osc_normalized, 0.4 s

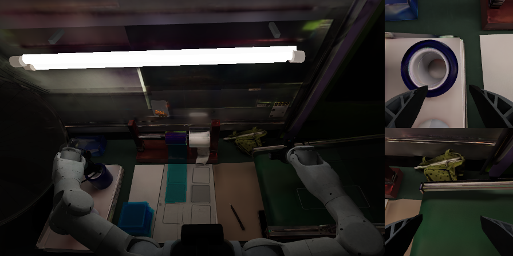R 494 -422 320, 58 4 -81, 7 -100 0, 80. L 445 592 243, 26 -1 -96, -3 -100 0, 59. Camera -65 6 1245, 63 3 -77, 1 -100 -3

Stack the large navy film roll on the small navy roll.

[0.000, 0.000, 0.000, 0.000, 0.000, 0.000, -1.00, 0.071, -0.005, -0.064, -0.003, 0.002, 0.021, -0.49]
